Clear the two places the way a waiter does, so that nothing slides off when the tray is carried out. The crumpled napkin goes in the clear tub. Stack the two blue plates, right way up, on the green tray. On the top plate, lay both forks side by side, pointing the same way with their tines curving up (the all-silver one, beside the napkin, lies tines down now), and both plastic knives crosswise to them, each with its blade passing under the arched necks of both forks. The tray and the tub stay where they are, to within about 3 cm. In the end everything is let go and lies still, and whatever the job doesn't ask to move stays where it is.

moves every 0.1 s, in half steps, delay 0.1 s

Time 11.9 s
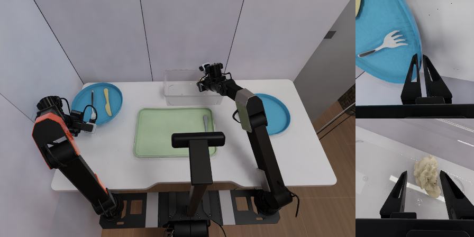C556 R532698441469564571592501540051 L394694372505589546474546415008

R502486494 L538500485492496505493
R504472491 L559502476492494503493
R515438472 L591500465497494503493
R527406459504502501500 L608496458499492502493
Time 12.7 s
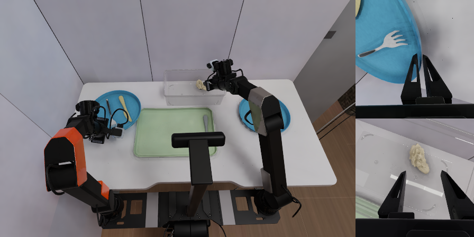C556 R541682427472566570593500538053 L423695361496591541486540409008

R617452415487522499489 L628498458503496503493
R616480412484526498489 L629504456499498502493
R610510410477528498494 L629510456497500501493
R610530410471532497500 L625510461499498504493
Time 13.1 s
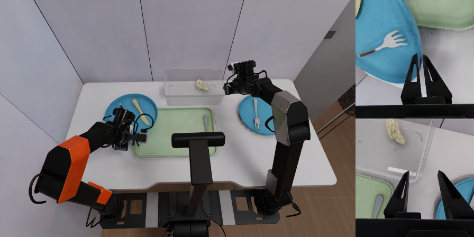C556 R563677411483574565597502523043 L447694353493590542495542409008

R608540409468532498500 L626514463499498504493
R606546410468532498500 L628518464496498505493
R604550414469532497500 L626522463495496507493
R601552417469532497500 L623526466496496509493
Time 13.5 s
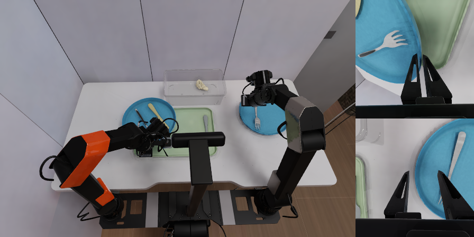C556 R584687394497587549600503502043 L471694346492590542503543410008

R577540434477526498500 L610528470498496512493
R555528453483518500500 L596528475498496512493
R528512477492508499500 L565524482498498510493
R513504490 L543520489501500509493
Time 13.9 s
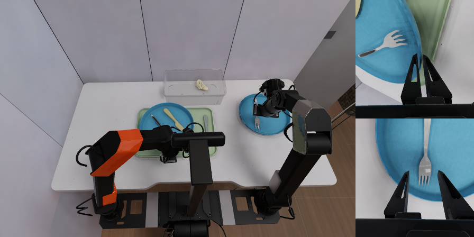C556 R597694384504593535599501487043 L492697341490591541507541409008

L514514497501498509493
L502510501502500507493
L493506502502500507493
L490504503
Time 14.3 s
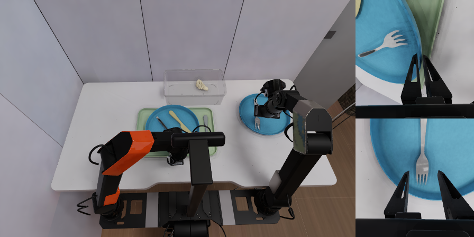C556 R598695383505594535599500486043 L496698340489591540506541409008

L492502503
L492502503
L492502503
L492502503
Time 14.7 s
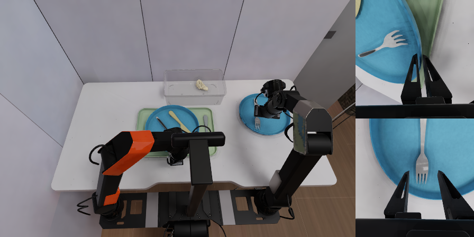C556 R598695383505594534599500486043 L496698340488591540506541409008

L492502503
L492502503
L492504503
L492504503
L493504502
L493502502
L493502502
L493502502
L495502502
L495502502
L495502502
L495502502
L495502502
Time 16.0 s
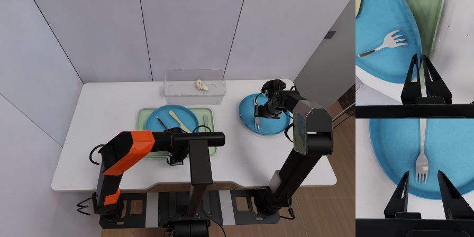C556 R598695382505594534599500486043 L496698340487591541505541409008

L496502500
hold
hold
R499514502 L498508499498498499494
R499528502 L501514498496498500493
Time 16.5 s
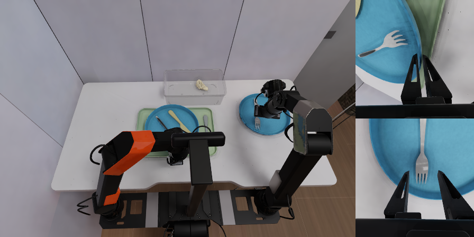C556 R598695383505594535599500486043 L496699340487590541505542409008

R500542500 L501520498
R500552500 L501522498496500500494
R499548497 L498520499
R499542497 L497514501
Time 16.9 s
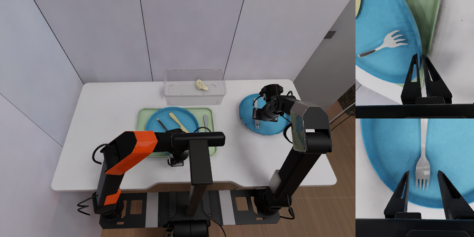C556 R598702383505593535599500486043 L496701339487591539505540408008

R498526499 L499508502
R498516499 L499506502
R499508502 L497504501
R497506501
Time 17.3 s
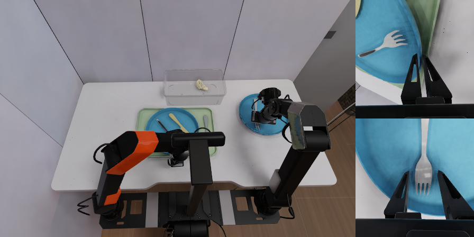C556 R598706383505594535599500486043 L496703339487591538506539408008

R497506501499500502460
R498504499499500502460
R500504500500500500472
R500504500500500500476
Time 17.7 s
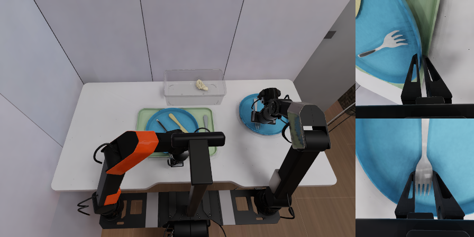C556 R598706383505594535599500486025 L496703339486591538506539408008

R500504500500500500476
R498504499499500502476
hold
hold
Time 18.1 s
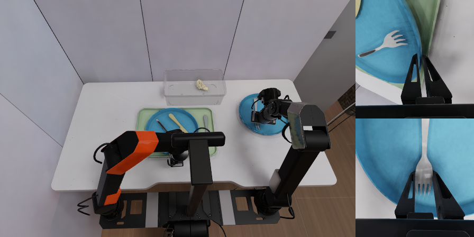C556 R598707383505593536599501486025 L496703340486591538506539408008

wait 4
R501492498 L500498500500500500514
R501482498 L500498500500500500509
R496460499 L501498498500500500505
R494440500501500503490
